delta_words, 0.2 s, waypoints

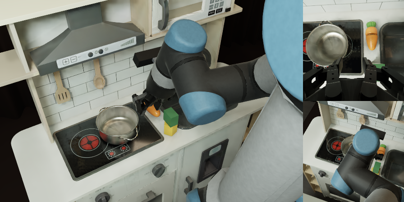R -4 560 584, -25 93 29, 86 8 51, 40. Camera 671, 0 68 74, 100 0 0

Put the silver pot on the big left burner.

R left 29 down 14 away 14 tipaway 1 tipleft 3 close 1
